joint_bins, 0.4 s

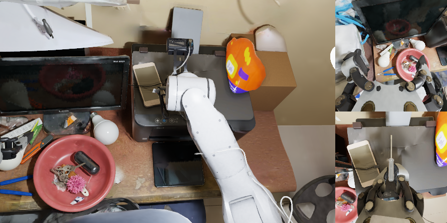R joints -22 -71 51 -79 -70 32 87, 634 -202 254, 63 -13 -77, -8 -99 10, 13. L joints 69 -54 -86 -135 56 21 -80, 461 244 305, 82 -12 -56, -15 -99 -1, 121. Camera 144 5 1037, 44 -18 -88, -8 -98 16

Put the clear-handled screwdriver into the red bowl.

123 147 116 93 161 116 126 0 128 128 128 128 128 128 128 255
